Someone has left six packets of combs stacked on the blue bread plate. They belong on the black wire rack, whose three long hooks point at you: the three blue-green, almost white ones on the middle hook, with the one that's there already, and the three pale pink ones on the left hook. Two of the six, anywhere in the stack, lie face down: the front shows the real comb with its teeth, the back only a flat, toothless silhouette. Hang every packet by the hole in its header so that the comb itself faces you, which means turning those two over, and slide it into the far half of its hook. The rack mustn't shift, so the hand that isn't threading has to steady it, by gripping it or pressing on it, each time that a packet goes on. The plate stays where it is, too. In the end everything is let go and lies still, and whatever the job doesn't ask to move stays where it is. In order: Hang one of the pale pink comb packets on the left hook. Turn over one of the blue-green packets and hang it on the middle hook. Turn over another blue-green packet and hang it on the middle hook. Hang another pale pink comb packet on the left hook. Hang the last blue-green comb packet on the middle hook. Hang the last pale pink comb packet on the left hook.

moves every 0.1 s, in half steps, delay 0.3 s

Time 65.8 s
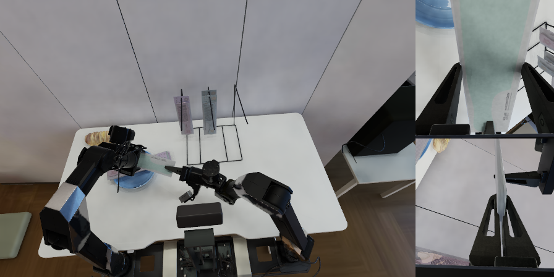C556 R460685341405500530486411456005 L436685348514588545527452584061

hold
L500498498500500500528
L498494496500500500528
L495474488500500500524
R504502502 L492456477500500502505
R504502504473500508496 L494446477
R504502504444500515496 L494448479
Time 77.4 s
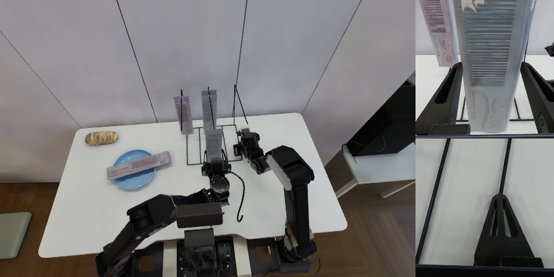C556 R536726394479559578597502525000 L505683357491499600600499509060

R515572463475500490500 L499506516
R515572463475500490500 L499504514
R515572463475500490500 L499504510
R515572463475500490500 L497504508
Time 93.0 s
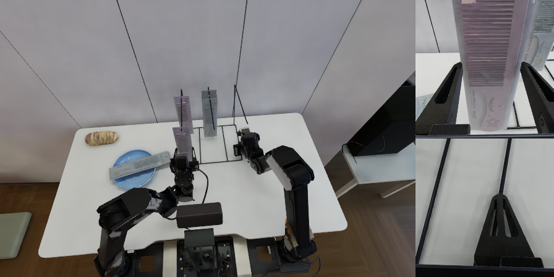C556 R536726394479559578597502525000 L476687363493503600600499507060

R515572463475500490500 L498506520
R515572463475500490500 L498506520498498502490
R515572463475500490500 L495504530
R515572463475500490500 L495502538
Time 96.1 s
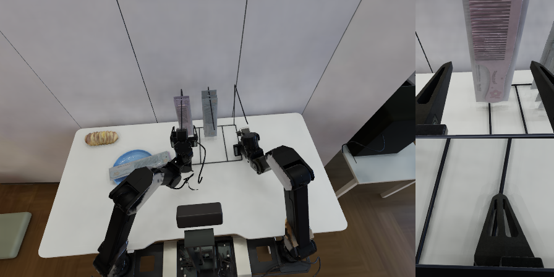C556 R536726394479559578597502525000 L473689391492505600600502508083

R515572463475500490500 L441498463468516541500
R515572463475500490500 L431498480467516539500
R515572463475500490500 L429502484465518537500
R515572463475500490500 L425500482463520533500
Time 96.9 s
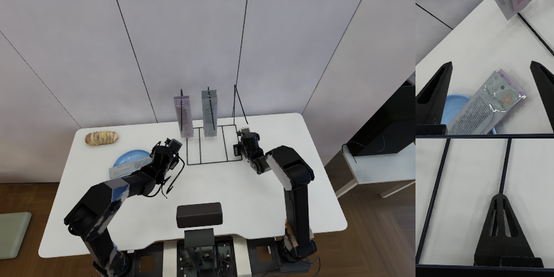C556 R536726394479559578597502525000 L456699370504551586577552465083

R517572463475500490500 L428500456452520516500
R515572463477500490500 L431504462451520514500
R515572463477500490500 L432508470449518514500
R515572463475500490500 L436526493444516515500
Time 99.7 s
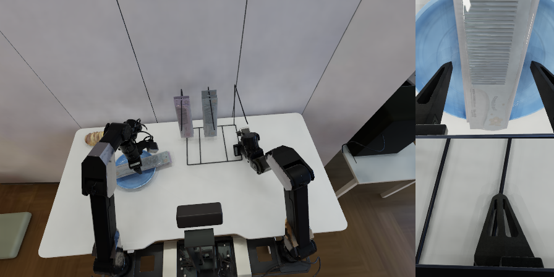C556 R536726394479559578597502525000 L422718360500600501535501406083

R515572463475500490500 L500500500500500500460
R515572463475500490500 L500500500500500500460
R515572463477500490500 L502500500500502500460
R515572463477500490500 L500500500500500500460
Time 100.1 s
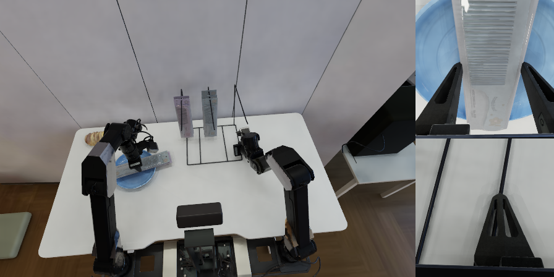C556 R536726394479559578597502525000 L422718360500600501535501406060

R515572463475500490500
R515572463475500490500
R515572463475500490500
R515572463475500490500
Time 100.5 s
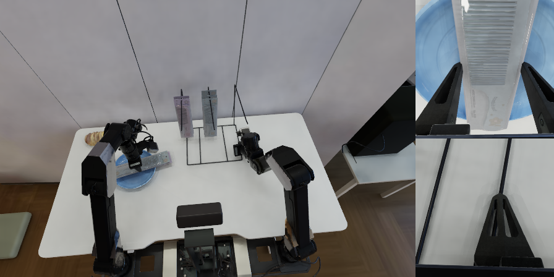C556 R536726394479559578597502525000 L422718360500600501535501406060

R517572463475500490500
R517572463475500490500 L502480498504500498490
R515572463475500490500 L504460496510498499490
R515572463475500490500 L513432491526488496490
R515572463475500490500 L521408488539478493490
R515572463475500490500 L532400475549474488490
R517572463475500490500 L539404471556474485490
R515572463475500490500 L543420470555474487490
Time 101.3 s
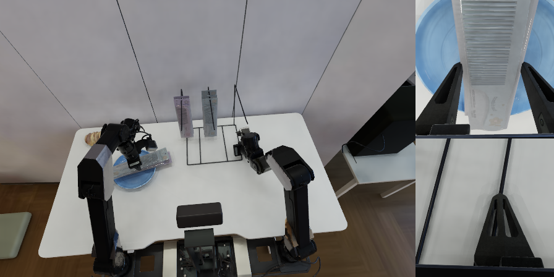C556 R536726394479559578597502525000 L423713360501600509541508409060

R515572463475500490500 L546430476557474487490
R517572463475500490500 L556442483558476485490
R515572463475500490500 L558450485556478483490
R515572463475500490500 L562454483554480479490
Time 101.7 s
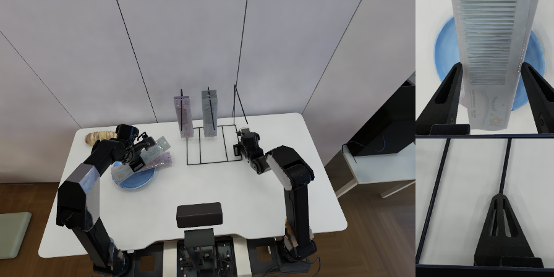C556 R536726394479559578597502525000 L430700357504591542561531427060

R517572463475500490500 L562458481552480476490
R515572463475500490500 L560458475549482472490
R515572463475500490500 L561458471547484468490
R517572463475500490500 L557458467545486464490
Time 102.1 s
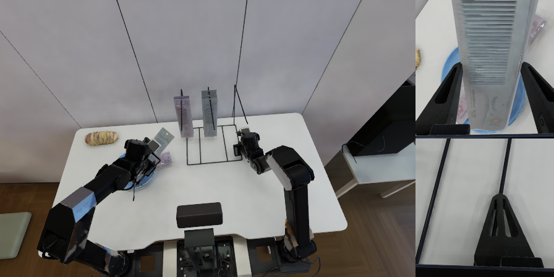C556 R536726394479559578597502525000 L440693357502569572578544455060

R515572463475500490500 L557458463542488459490
R515572463477500490500 L558458459540488457490
R515572463477500490500 L560456459538490457490
R515572463475500490500 L581462463536490459490
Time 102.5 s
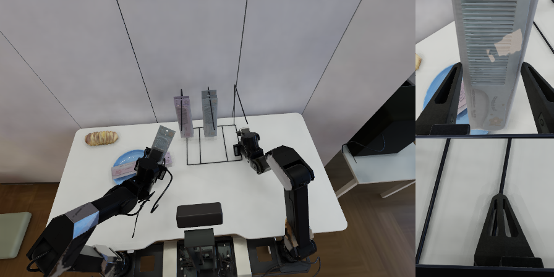C556 R536726394479559578597502525000 L450685353502543590592534481060

R515572463475500490500 L599466468533488461490
R515572463475500490500 L628492481522492478490
R515572463475500490500 L645512494515492493490
R515572463475500490500 L652528501510492501490
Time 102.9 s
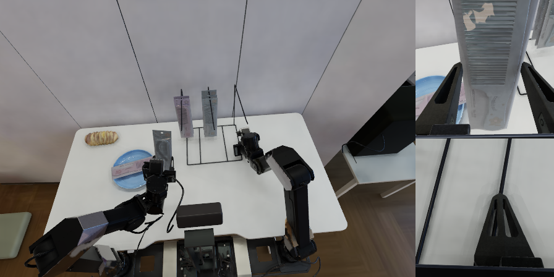C556 R536726394479559578597502525000 L461675346499516599600507500060

R515572463475500490500 L652544503506492504490
R517572463475500490500 L633546519502496504490
R515572463475500490500 L613542538
R515572463475500490500 L576536547
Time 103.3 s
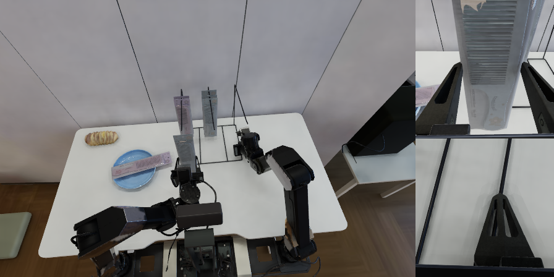C556 R536726394479559578597502525000 L481673345492505600600498508060

R517572463475500490500 L550530548
R515572463475500490500 L522524542
R515572463475500490500 L509518535
R515572463475500490500 L502512522
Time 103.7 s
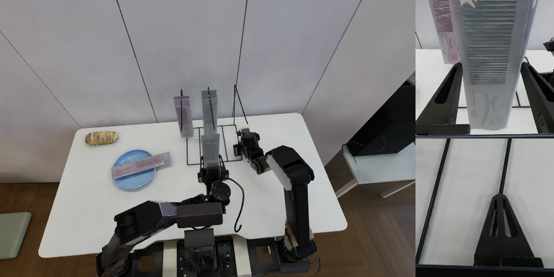C556 R536726394479559578597502525000 L502679349491504600600498509060

R515572463475500490500 L499506516
R515572463475500490500 L499500510
R515572463475500490500 L499498508
R517572463475500490500 L499496506
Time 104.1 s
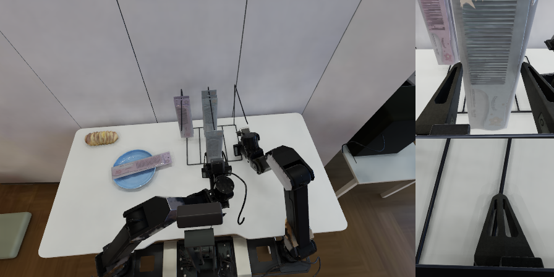C556 R536726394479559578597502525000 L505683355491504599600500509060

R515572463477500490500 L500496504
R515572463475500490500 L498494504
R515572463475500490500 L498494504
R515572463475500490500 L498494502
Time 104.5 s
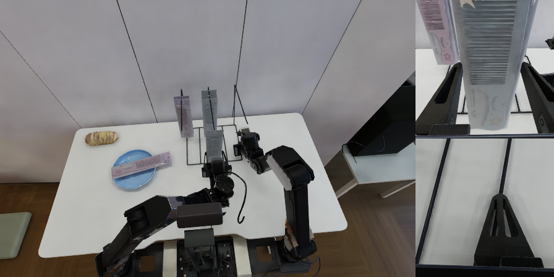C556 R536726394479559578597502525000 L505683356491504599600500509060

R517572463475500490500 L500496502
R517572463475500490500
R515572463475500490500
R515572463475500490500
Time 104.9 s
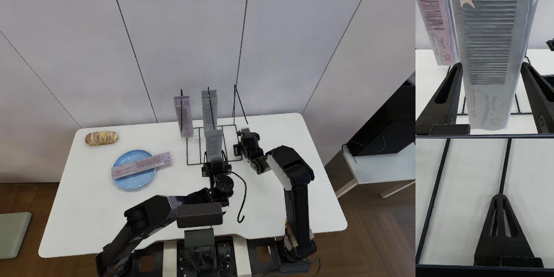C556 R536726394479559578597502525000 L505683356490504599600500510060

R515572463477500490500
R517572463477500490500 L500504504
R515572463475500490500 L499510510
R515572463475500490500 L499512514
R515572463475500490500 L499514514
R515572463475500490500 L499512514
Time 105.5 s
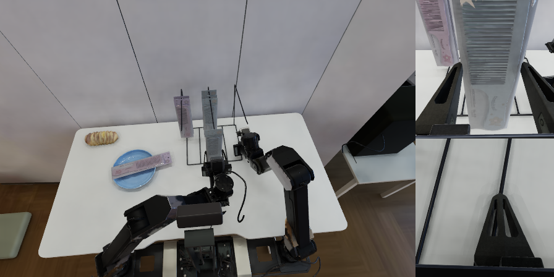C556 R536726394479559578597502525000 L505683357491504599600499509060

R515572463475500490500 L501510516
R515572463475500490500 L499510516
R515572463475500490500 L499510516
R515572463475500490500 L499508510
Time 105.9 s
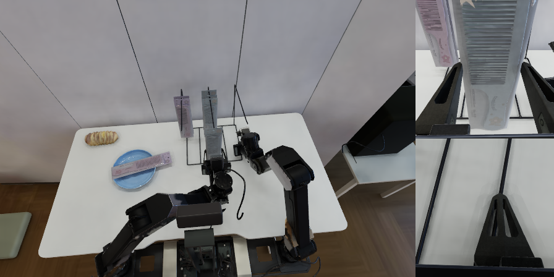C556 R536726394479559578597502525000 L505684359491504599600499509060

R515572463475500490500 L500504504
R517572463475500490500
R515572463475500490500
R515572463475500490500
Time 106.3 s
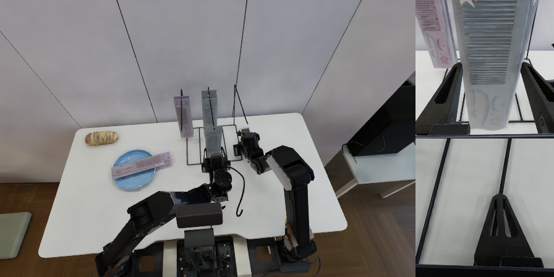C556 R536726394479559578597502525000 L505685362491504599600499509060

R517572463475500490500
R515572463475500490500
R515572463475500490500
R515572463475500490500 L501504506
R515572463475500490500 L501508514
R515572463475500490500 L498512520
R515572463475500490500 L496514522
R515572463475500490500 L496512522
R515572463475500490500 L496510524
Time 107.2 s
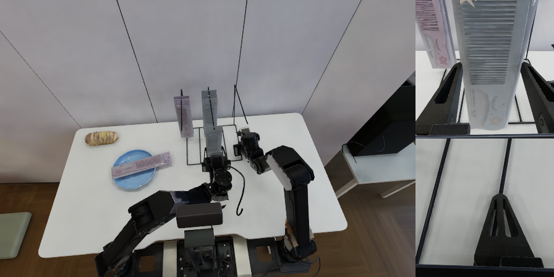C556 R536726394479559578597502525000 L505686363491504600600499509060

R515572463477500490500 L495506532
R515572463475500490500 L495504540
R515572463475500490500 L492504549
R517572463475500490500 L491506557
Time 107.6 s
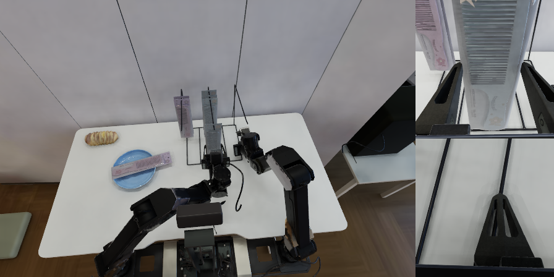C556 R536726394479559578597502525000 L505688367491504600600499509060

R515572463475500490500 L491506561
R515572463475500490500 L491506563
R515572463477500490500 L491506563
R515572463477500490500 L491506563
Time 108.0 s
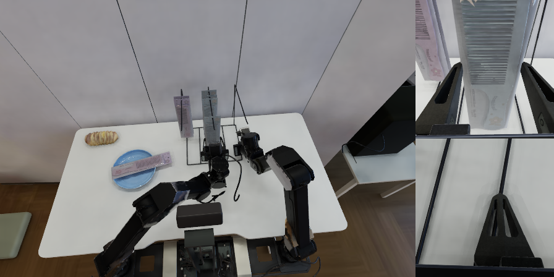C556 R536726394479559578597502525000 L504687375491503600600498509060

R515572463475500490500 L491506555
R515572463475500490500 L492506549
R515572463475500490500 L495506536
R517572463475500490500 L496506526
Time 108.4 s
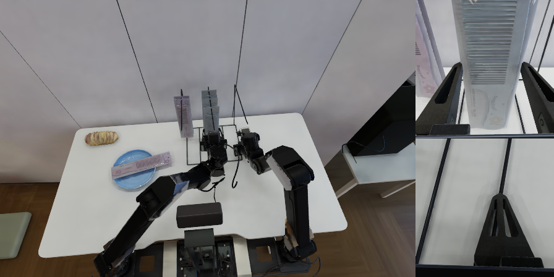C556 R536726394479559578597502525000 L503687388491503600600499509060

R515572463475500490500 L497506514
R515572463475500490500 L497504506
R515572463475500490500 L498504502
R517572463475500490500
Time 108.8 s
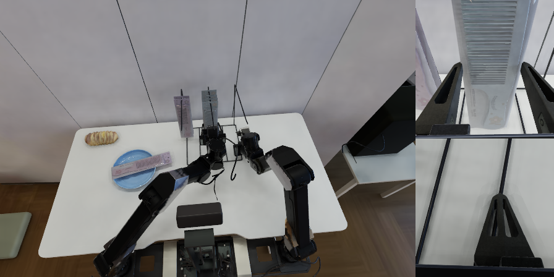C556 R536726394479559578597502525000 L502687394491503600600498509060

R517572463475500490500
R515572463475500490500
R515572463475500490500
R517572463475500490500
R517572463475500490500
R517572463475500490500 L500500498500500502523
R515572463475500490500 L500502498500500502523
R515572463475500490500 L506500480500500500520
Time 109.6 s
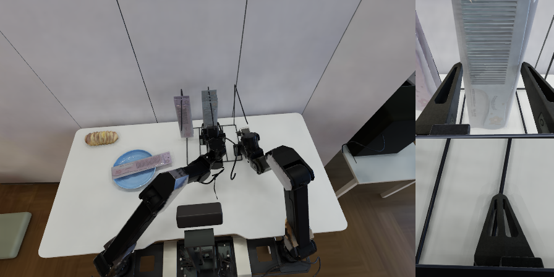C556 R536726394479559578597502525000 L502688394490504599600499510060

R515572463475500490500 L511498463
R515572463475500490500 L514496427
R515572463475500490500 L519490395500504500500
R515572463475500490500 L499486373498510502500
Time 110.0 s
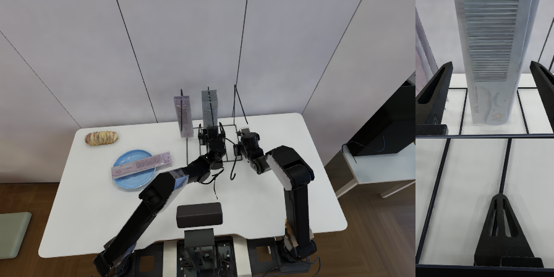C556 R536726394479559578597502525000 L501688394490504599599500510082

R515572463475500490500 L473480369496512504500
R515572463475500490500 L425478391493516507500
R517572463477500490500 L397476417493520507500
R517572463477500490500 L374486449484520519500
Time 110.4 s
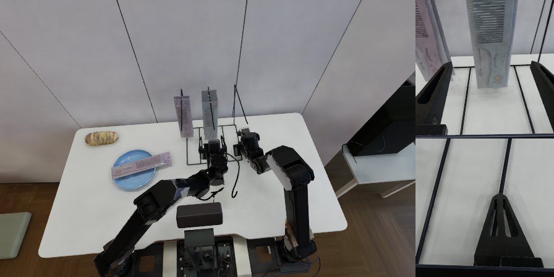C556 R536726394479559578597502525000 L502691376492506599600504508083

R517572463475502490500 L364496474479520528500
R515572463475502490500 L374502493475518536500
R515572463475500490500 L390508501472514542500
R517572463475500490500 L407510504470514542500
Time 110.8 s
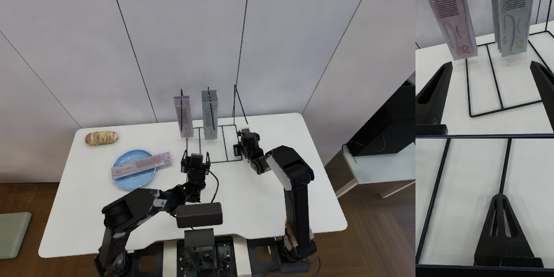C556 R536726394479559578597502525000 L488693362504514599599514494083

R515572463475500490500 L413512505469516539500
R515572463475500490500 L415510503467518537500
R515572463475500490500 L418502501465518533500
R515572463475500490500 L418502493463518531500
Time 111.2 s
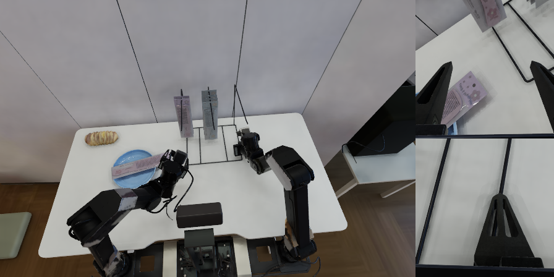C556 R536726394479559578597502525000 L468698362510537592588540474083

R515572463475500490500 L419500489461518529500
R515572463475500490500 L421500483458518524500
R515572463475500490500 L425500484454520520500
R515572463475500490500 L429504490452520518500
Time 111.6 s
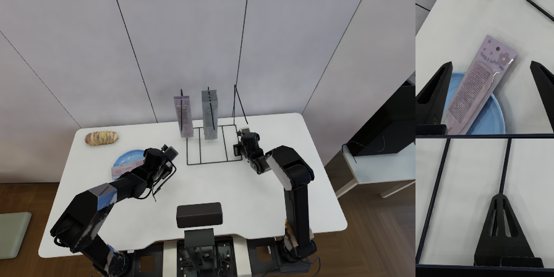C556 R536726394479559578597502525000 L451704360510567574566551445083

R515572463475500490500 L432512498450518518500
R515572463475500490500 L435528510446516519500
R515572463475500490500 L440542521444516519500
R517572463475500490500 L450552522449514514500
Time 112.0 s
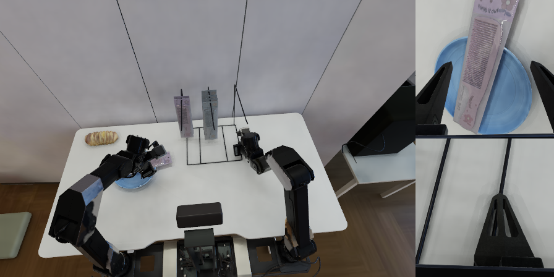C556 R536726394479559578597502525000 L439703356509586551550540423083

R517572463475500490500 L456558516453512508500
R515572463475500490500 L471560514464508503500
R515572463475500490500 L483562517476502502500
R517572463475500490500 L495556514486502503500
